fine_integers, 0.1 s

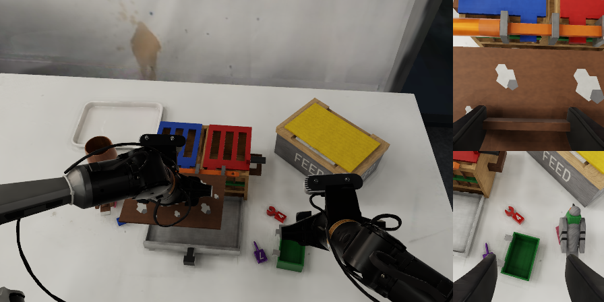R 202 -204 216, 64 10 -76, 15 -99 -1, 55. L 265 70 173, 43 -1 -90, -1 -100 1, 63. Camera -152 -69 821, 63 5 -77, 8 -100 0
20187,-20438,21603,-28860,-2068,-10682,5452,26469,6953,17317,30497,-62,6943,6337

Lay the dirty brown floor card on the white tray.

20187,-20447,21576,-28860,-2069,-10684,5562,27827,11277,19469,30697,-27,6882,2203
